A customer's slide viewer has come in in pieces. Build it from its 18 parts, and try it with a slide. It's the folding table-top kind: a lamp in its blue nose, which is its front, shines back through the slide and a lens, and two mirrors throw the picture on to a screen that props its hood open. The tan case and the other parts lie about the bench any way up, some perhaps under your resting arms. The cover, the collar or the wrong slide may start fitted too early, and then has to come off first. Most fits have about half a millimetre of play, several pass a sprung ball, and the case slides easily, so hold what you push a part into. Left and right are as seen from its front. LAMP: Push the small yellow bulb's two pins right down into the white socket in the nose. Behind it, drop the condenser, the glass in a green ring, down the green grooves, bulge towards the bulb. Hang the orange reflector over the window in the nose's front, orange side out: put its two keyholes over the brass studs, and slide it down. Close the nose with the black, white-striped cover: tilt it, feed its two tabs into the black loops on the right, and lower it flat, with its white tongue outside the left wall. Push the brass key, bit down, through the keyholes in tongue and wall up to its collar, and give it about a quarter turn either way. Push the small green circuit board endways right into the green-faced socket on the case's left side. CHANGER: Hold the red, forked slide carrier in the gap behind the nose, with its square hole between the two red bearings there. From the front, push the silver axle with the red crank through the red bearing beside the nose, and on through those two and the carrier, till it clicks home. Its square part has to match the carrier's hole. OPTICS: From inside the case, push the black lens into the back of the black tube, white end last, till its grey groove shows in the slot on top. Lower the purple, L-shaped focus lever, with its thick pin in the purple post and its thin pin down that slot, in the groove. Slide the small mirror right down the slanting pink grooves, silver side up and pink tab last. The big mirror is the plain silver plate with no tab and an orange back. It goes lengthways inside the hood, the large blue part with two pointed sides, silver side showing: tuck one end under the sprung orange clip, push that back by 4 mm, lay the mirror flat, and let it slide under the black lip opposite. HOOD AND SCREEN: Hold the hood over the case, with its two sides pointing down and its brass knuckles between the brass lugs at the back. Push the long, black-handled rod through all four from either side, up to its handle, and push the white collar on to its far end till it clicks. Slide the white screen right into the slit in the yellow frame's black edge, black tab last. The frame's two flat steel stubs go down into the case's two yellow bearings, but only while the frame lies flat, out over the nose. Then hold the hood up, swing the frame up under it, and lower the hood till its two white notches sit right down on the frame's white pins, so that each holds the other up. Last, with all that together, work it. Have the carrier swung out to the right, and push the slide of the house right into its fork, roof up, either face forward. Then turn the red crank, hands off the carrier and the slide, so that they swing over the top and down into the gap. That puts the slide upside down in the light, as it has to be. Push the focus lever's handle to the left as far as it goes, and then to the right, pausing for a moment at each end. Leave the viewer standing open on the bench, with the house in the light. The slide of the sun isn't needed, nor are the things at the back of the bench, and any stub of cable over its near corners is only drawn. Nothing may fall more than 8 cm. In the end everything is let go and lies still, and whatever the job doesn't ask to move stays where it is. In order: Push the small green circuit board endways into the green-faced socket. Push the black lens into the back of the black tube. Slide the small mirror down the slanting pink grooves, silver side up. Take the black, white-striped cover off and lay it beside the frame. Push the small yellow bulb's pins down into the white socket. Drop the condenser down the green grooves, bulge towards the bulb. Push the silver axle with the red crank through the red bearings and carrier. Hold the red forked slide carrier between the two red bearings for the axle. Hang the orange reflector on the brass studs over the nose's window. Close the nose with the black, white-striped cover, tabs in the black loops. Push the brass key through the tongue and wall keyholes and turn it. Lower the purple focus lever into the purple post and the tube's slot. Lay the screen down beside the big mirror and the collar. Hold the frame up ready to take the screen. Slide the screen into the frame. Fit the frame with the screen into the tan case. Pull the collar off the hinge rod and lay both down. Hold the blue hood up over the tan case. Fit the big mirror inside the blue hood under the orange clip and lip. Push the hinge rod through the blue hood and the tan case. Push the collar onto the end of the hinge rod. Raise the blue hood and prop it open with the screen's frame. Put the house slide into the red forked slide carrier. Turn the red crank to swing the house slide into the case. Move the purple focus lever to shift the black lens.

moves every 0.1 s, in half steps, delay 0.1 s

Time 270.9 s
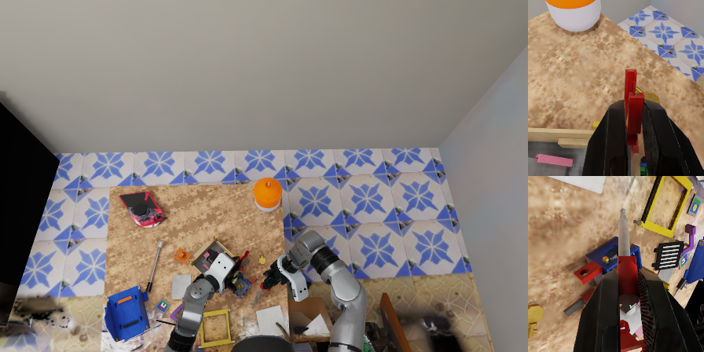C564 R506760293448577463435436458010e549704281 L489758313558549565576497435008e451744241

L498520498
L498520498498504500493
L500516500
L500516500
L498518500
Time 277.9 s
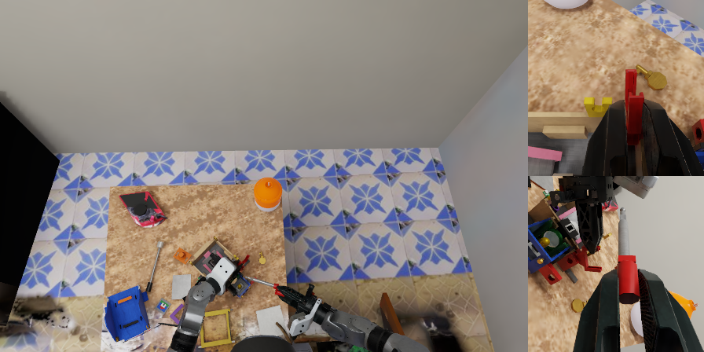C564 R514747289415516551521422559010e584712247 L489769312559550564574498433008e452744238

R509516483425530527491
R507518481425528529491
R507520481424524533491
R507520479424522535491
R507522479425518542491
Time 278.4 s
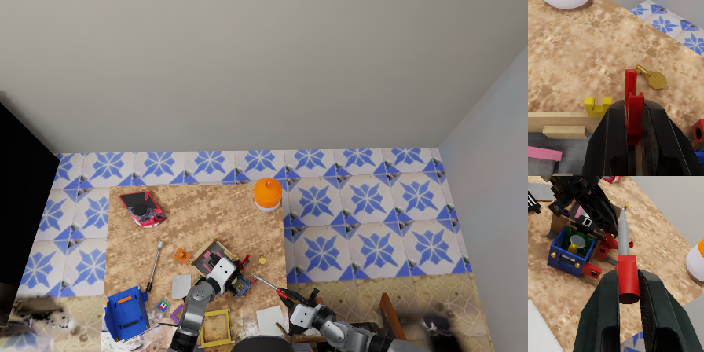C564 R516750288423529558548467581010e584710245 L489769312559550564574498433008e452744238

R507522479427518546491
R509530483430518548491e499522478
R511534483434518551491e497530477
R508540489446516549491
R509546493457514542491
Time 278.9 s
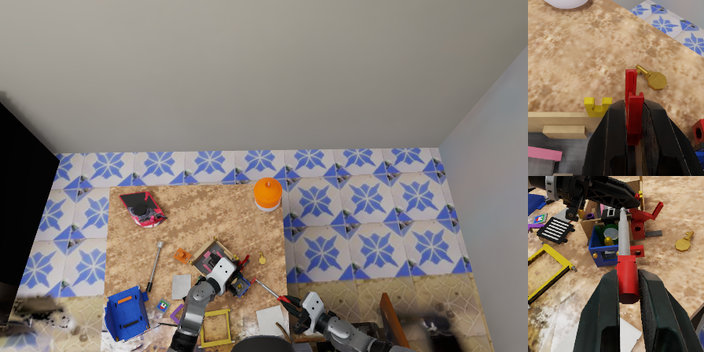C564 R517756285420531552560527575010e584713242 L489769312559550564574498433008e452744238

R508550489470508528491
R508546489482506515491
R506526489491502507491
R502514488493500503491
R502506488
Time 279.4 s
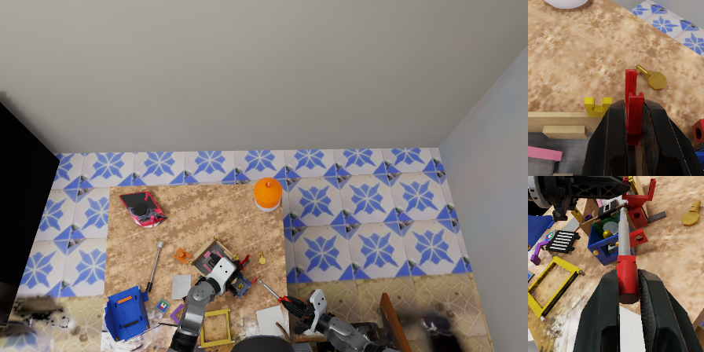C564 R518763285419525552558548566010e582720241 L489769312559550564574498433008e452744238

R500506488
R500504488
R500504486
R500504486
R498504488
R498504488
R498504488
R498504486
R498504488
R498502488
R499502490
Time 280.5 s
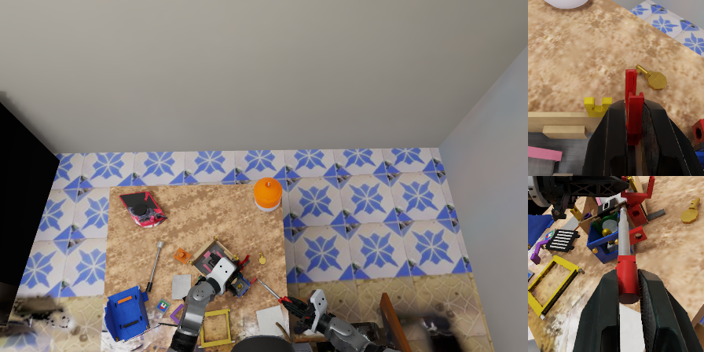C564 R519764285419526552558549566010e582720241 L489769312559550564574498433008e452744238

R499502490
R499502490
R499502490
R499502490
R497500492
R497498495
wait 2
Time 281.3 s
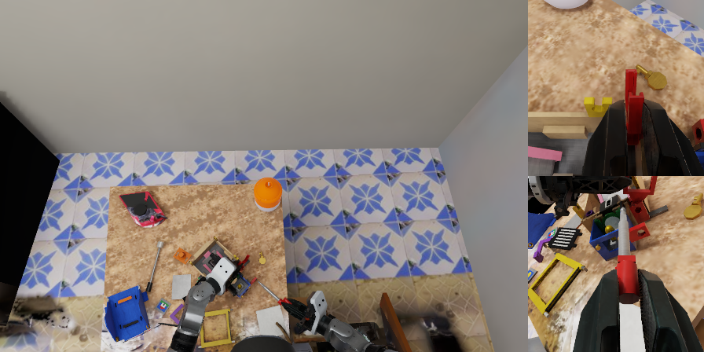C564 R519764284418526552557550565010e582720240 L489769312559550564574498433008e452744238

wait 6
R505514497500502502491
R507528497499504504491
R506544499
R504546503
R504540503
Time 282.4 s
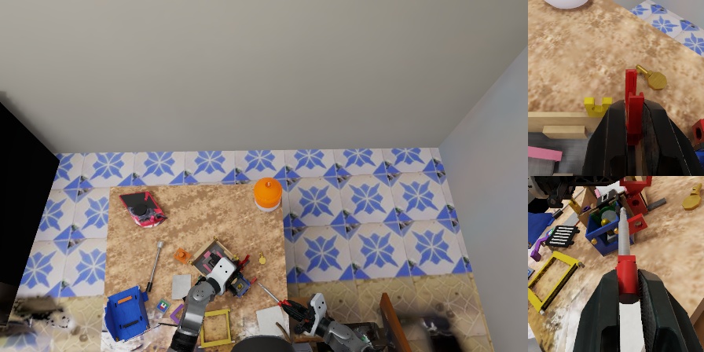C564 R519768283419524553557551564010e580724239 L489769312559550564574498433008e452744238

R504536503
R502530502
R500526502
R499522504
R499516504
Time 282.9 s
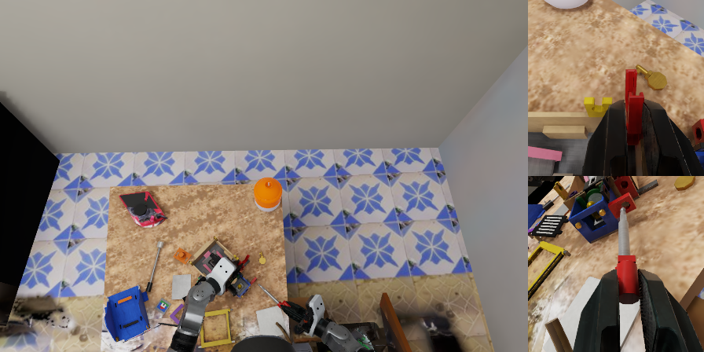C564 R519775283419525553557551564010e577729239 L489769312559550564574498433008e452744238

R495508507
R493502509
R488502512
R491504509
R493504505
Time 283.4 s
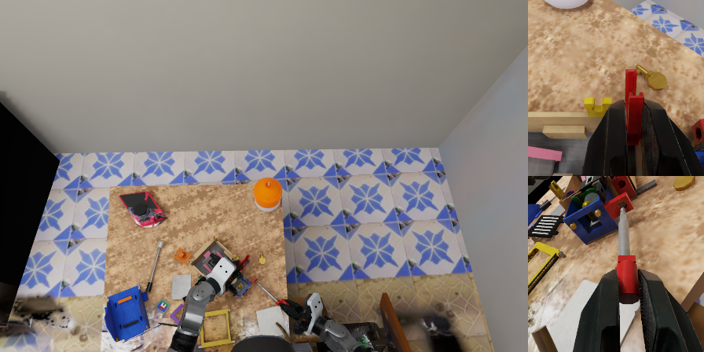C564 R517776285419524553557551564010e575730240 L489769312559550564574498433008e452744238

hold
hold
hold
hold
hold
hold
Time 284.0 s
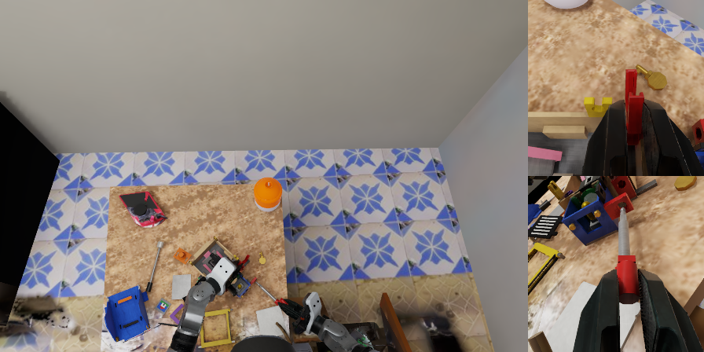C564 R517777285419525553557551564010e575731241 L489769312559550564574498433008e452744238

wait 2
R495498503
R491498507502500498491
R491498505
R489498506
R489498508
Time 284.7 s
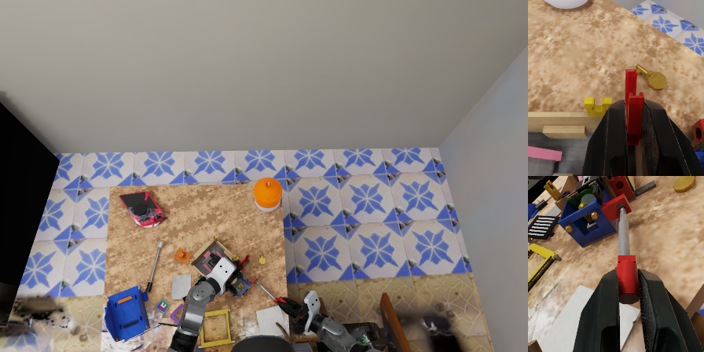C564 R516777286419525553558550565010e574731241 L489769312559550564574498433008e452744238

R489498508
R491500509
R490500511
R489500508
R491500509
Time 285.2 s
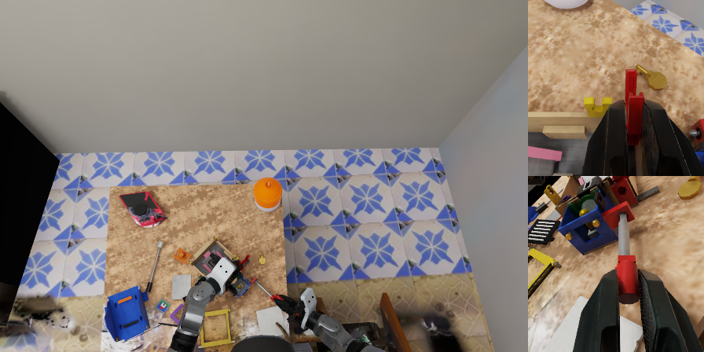C564 R513777288419525553558550565010e573732243 L489769312559550564574498433008e452744238

R488500510
R490498511
R490500511
R490500511
R490498511
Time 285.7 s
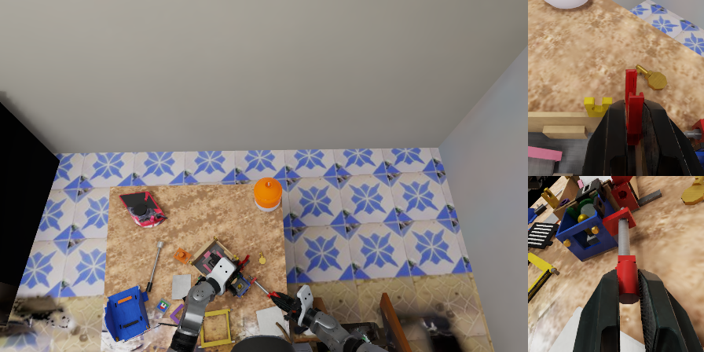C564 R511777290419525553558549565010e572733244 L489769312559550564574498433008e452744238

R490500511
R490500511
R490500511
R490500511
R488498512
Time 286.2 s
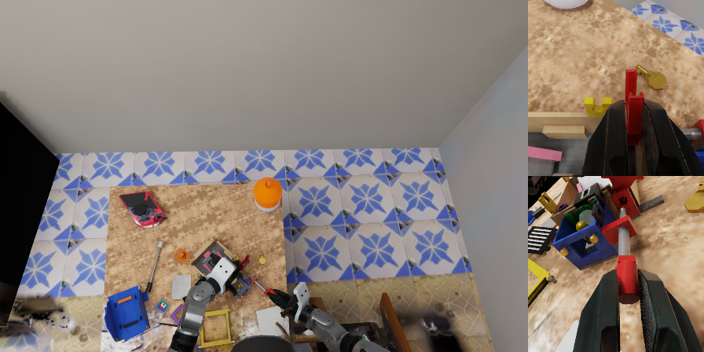C564 R509777292419525553558549565010e571734246 L489769312559550564574498433008e452744238

R490498511
R495500505
R497500504
hold
hold
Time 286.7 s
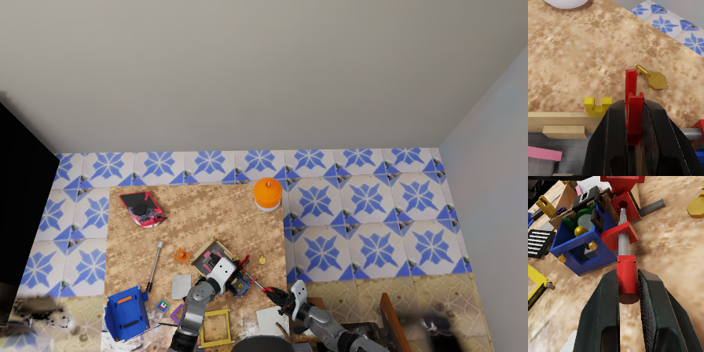C564 R507777293419525553558549565010e570734247 L489769312559550564574498433008e452744238

hold
R495500505
R491500509
R491500509
R490500511
R488500510
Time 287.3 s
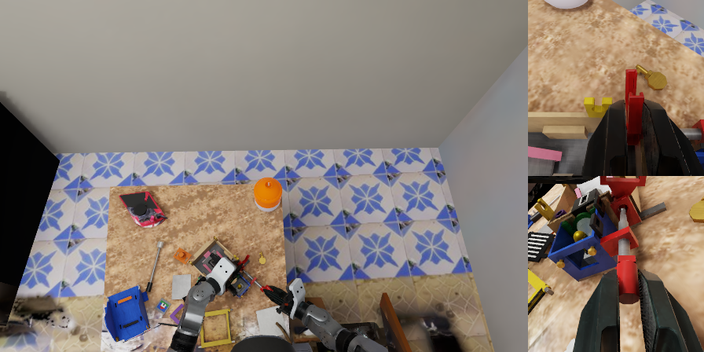C564 R506777295419525553558549565010e569735248 L489769312559550564574498433008e452744238

R490500511
R490500511
R490500513
R490500513
R495500507
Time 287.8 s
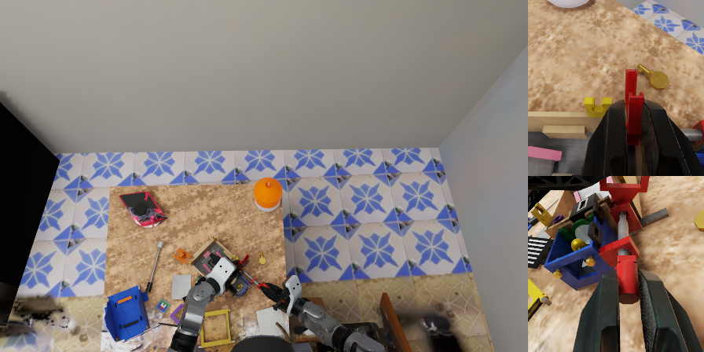C564 R503777297419525553557549565010e567735249 L489769312558550564574499433008e452744238

R499500504
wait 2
R497500506
R493500509
R490500511
R488500510
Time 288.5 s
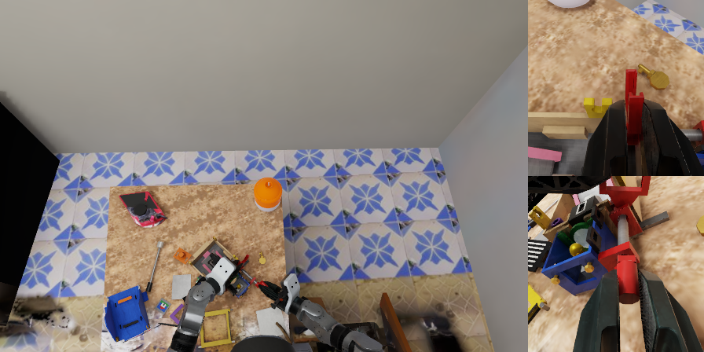C564 R502777298419525553557549565010e566736250 L489769313558550564575499433008e452744238

R490500511
R490500513
R493500509
R497500506
R499500504
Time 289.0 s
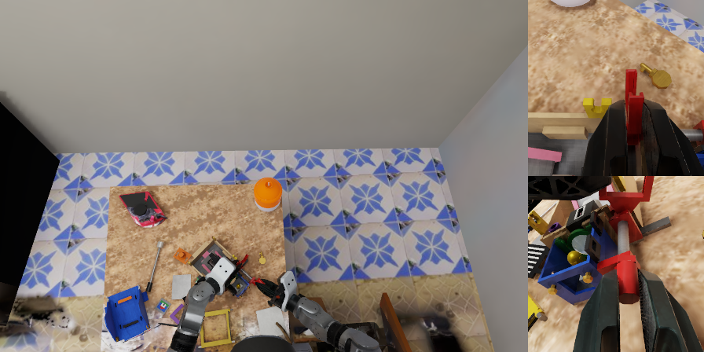C564 R500777299419525552557549565010e564736252 L488769313558550564575499434008e452744238

R499500504
R499500504
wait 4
R500500502
R500500502500500500514
R500500502500500500512
R500500502500500500509
R498494502
R498494502
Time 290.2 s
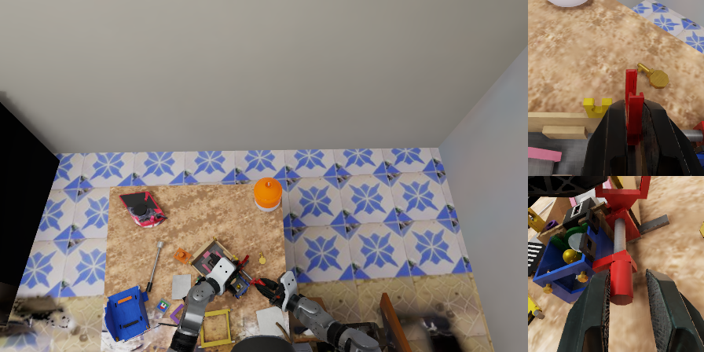C564 R501777299419526552558549565021e564736251 L489769312558550564574499433008e452744238

R498494502
R507490497
R514484490
R520480485
R520482485
R516482488
R513484492
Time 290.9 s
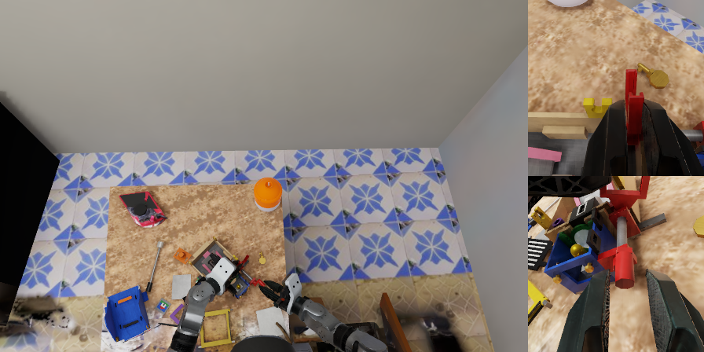C564 R504775297419526552558549565021e568734250 L489769312558550564574499433008e452744238

R511486492
R513488492
R513488494
R513486494
R509490495
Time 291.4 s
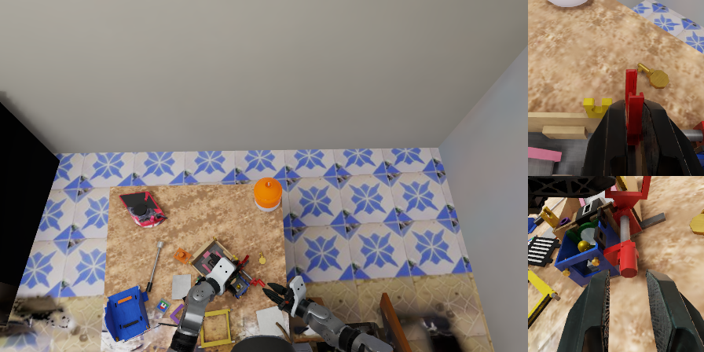C564 R507773295419526552557549565021e571732249 L489769312558550564574499433008e452744238

R505492497
R502496500
R502496500
R504498501
R504498501
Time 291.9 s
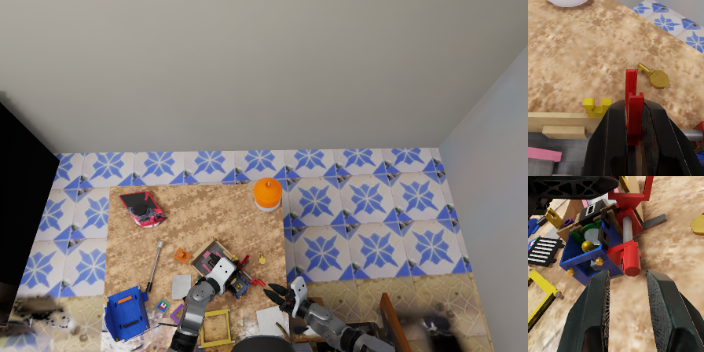C564 R507772294418525552557550565021e572731248 L489769312558550564574499433008e452744238

R504498501
R504498501
R504498501
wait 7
L500500500500498500514
L500500500500498500506
hold
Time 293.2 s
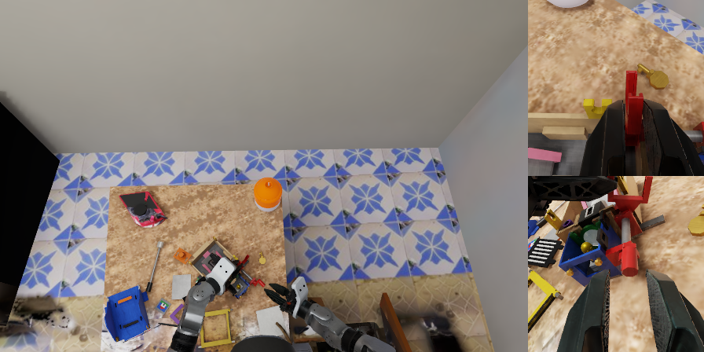C564 R508772295419525552557549565021e572731248 L489769312559550564574499433013e452745238

L496506499
L496506499
L498506498
L498506500
L493502493
L486498486498502502500
L482494483
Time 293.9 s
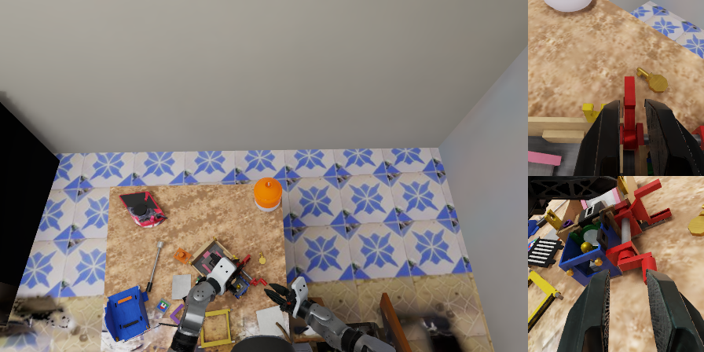C564 R508772295419525552557549565021e572731248 L489768312559549564574499433014e452745238

L480494485
L484496487
L483496489
L485498490
L485498490
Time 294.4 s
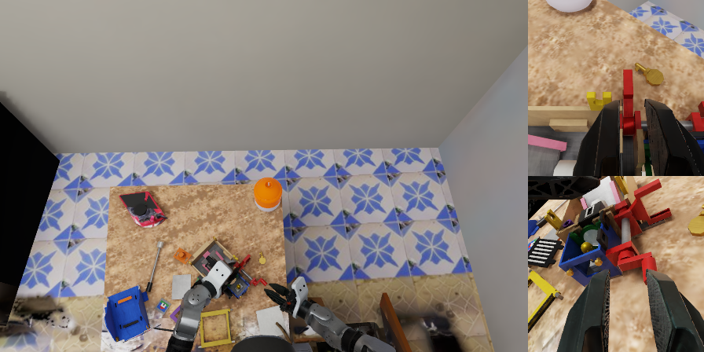C564 R508772295419525552557549565021e572731248 L487766310559549564574500432014e450744235

L485498490
L485500492
L489504494
L490506497
L490506499
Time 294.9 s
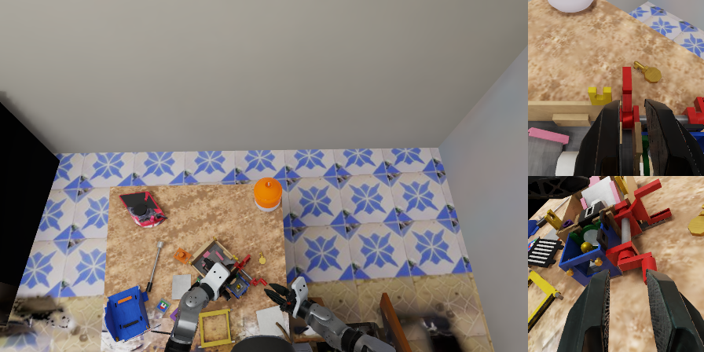C564 R508772295419525552557549565021e572731248 L486765308559549564574500432014e449744234

L490506499
L490506499
L492506499
L492506497
L494506497
L494504499
L494504499
L494506499
L494506499
L494504499
L494504499
L494504499
L494504499
L494504499
L496504499
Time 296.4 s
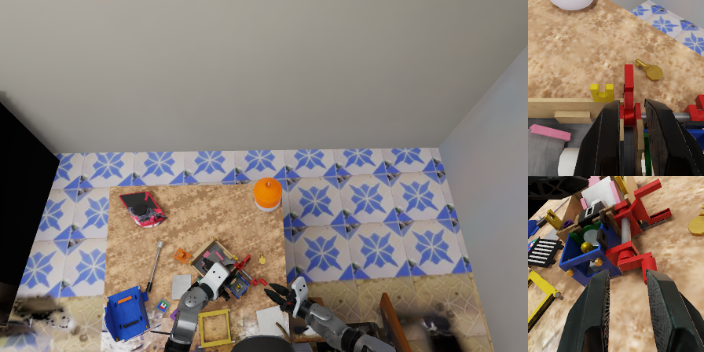C564 R508772295419525552557549565021e572731248 L485765308559549564574500433014e449743234

L498504498
L498504498
hold
hold
hold
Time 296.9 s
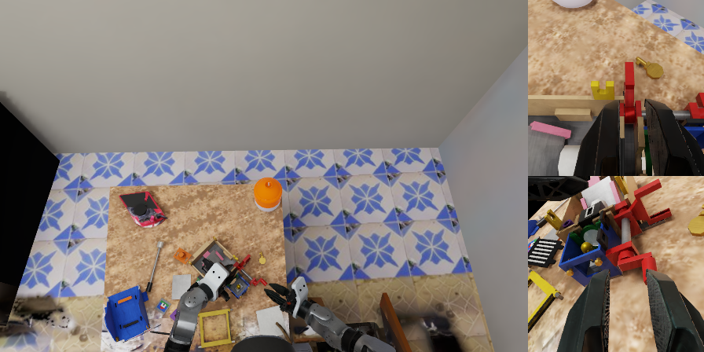C564 R508772295419525552557549565021e572731248 L485765308558550564574499433014e448743234

L489490506499498504513
L478476515499498508513
L454474528498496514508
L438480535497492518500
L437492533495490518500
